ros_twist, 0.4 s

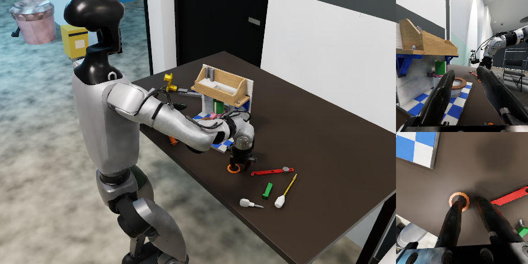R 305 -229 15, 17 19 -97, 70 -72 -2, 24. L 253 30 116, 58 -75 32, -81 -58 9, 40. Camera -293 -829 783, 47 65 -60, 81 -58 0

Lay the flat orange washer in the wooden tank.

right_twist: {linear: {x: 0.001, y: -0.001, z: 0.001}, angular: {x: -0.02, y: 0.01, z: 0.00}}
right_gripper: {position: 0.000}
left_twist: {linear: {x: 0.000, y: 0.000, z: 0.000}, angular: {x: 0.00, y: 0.00, z: 0.00}}
left_gripper: {position: 0.040}
